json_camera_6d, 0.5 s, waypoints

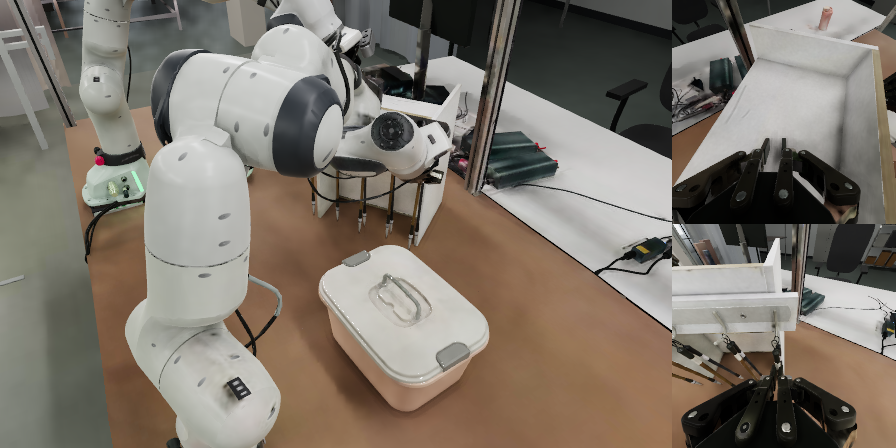R 198 -108 1128, 31 13 94, 91 26 -33, 7. L 95 -319 1288, 52 71 47, -12 61 -79, 23. Camera 878, -1 -79 -62
{"right": {"position": [0.198, -0.108, 1.128], "rotation": [0.289, -0.957, 0.039, 0.906, 0.260, -0.335], "gripper": 0.007}, "left": {"position": [0.095, -0.319, 1.288], "rotation": [0.848, -0.351, -0.398, -0.116, 0.608, -0.785], "gripper": 0.023}}

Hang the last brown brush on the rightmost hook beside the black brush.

{"right": {"position": [0.204, -0.108, 1.142], "rotation": [0.289, -0.957, 0.037, 0.906, 0.260, -0.335], "gripper": 0.000}, "left": {"position": [0.096, -0.298, 1.310], "rotation": [0.858, -0.334, -0.390, -0.119, 0.611, -0.783], "gripper": 0.023}}
